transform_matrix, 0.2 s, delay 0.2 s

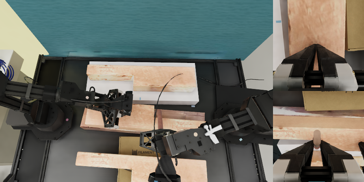R -109 -56 259, 18 -3 -98, 4 100 -2, 10. L 0 86 160, -3 -49 -87, -100 5 0, 0. Camera -182 29 915, 35 1 -94, 2 -100 0
right matrix: -0.983 0.040 0.176 -0.109 0.036 0.999 -0.026 -0.056 -0.177 -0.019 -0.984 0.259; gripper: 0.010
left matrix: -0.042 -0.999 -0.029 0.000 -0.870 0.051 -0.491 0.086 0.492 0.004 -0.871 0.160; gripper: 0.000

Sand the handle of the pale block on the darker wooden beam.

right matrix: -0.987 0.054 0.152 -0.102 0.053 0.999 -0.013 -0.055 -0.153 -0.004 -0.988 0.266; gripper: 0.000
left matrix: -0.040 -0.999 -0.029 0.000 -0.886 0.049 -0.460 0.092 0.461 0.007 -0.887 0.151
